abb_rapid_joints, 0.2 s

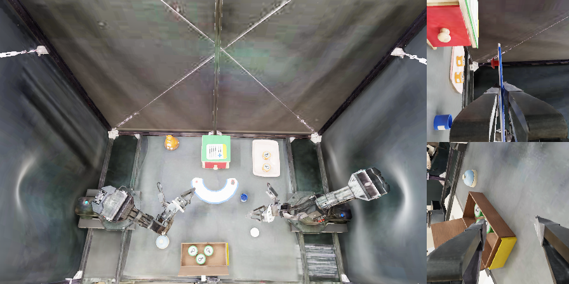R joints 19 -25 75 43 -29 36, -32 -160 131, 5 90 -44, 39 -42 -82, 45. L joints -23 18 50 -79 -86 -68, 70 96 158, 80 -60 0, 0 1 100, 1. Camera -212 17 1258, 43 -1 -90, 1 -100 1
T_ROB_R: MoveAbsJ [19.4,-25.2,75.0,43.2,-29.1,35.5], vmax, fine, tool0;
T_ROB_R: g_MoveTo 45.1;
T_ROB_L: MoveAbsJ [-23.2,17.9,50.5,-79.2,-85.6,-68.1], vmax, fine, tool0;
T_ROB_L: g_MoveTo 1.3;

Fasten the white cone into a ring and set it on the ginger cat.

T_ROB_R: MoveAbsJ [31.6,-16.1,70.6,66.3,-55.4,17.6], vmax, fine, tool0;
T_ROB_R: g_MoveTo 44.4;
T_ROB_L: MoveAbsJ [-22.7,17.7,50.4,-79.6,-85.7,-67.5], vmax, fine, tool0;
T_ROB_L: g_MoveTo 0.0;
